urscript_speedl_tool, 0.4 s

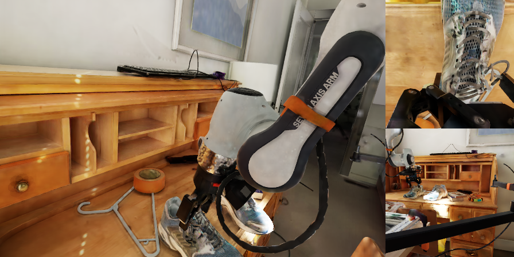R 40 362 480, -18 97 13, -59 0 -80, 83. Camera 456, 3 26 97, 99 -10 0

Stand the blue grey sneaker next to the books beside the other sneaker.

speedl(in_tool([0.011, -0.096, -0.134, 0.01, -0.08, 0.16]), a=5)
rq_move(0)
